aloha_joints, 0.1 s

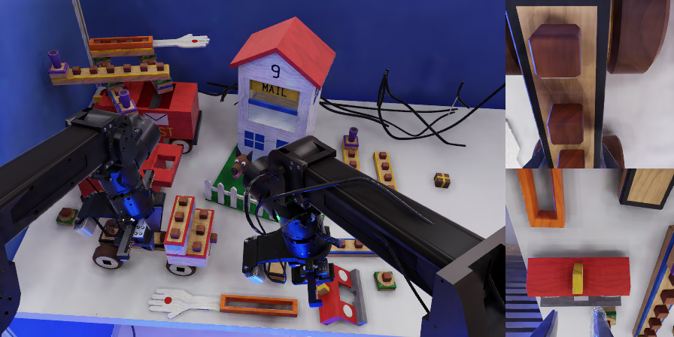R joints 32 124 109 -82 14 -55, 357 -135 84, -1 -28 -96, 100 -4 0, 22. L joints -17 133 116 -69 8 -101, 441 137 58, -1 -15 -99, 99 -12 1, 31. Camera 8 -6 701, 68 -4 -73, -2 -100 3
[-0.301, 2.320, 2.033, -1.202, 0.134, -1.765, 0.36, 0.562, 2.167, 1.895, -1.425, 0.249, -0.965, 0.26]

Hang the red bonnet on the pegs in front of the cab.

[-0.303, 2.329, 2.030, -1.193, 0.123, -1.756, 0.00, 0.558, 2.166, 1.866, -1.396, 0.249, -0.969, 0.24]
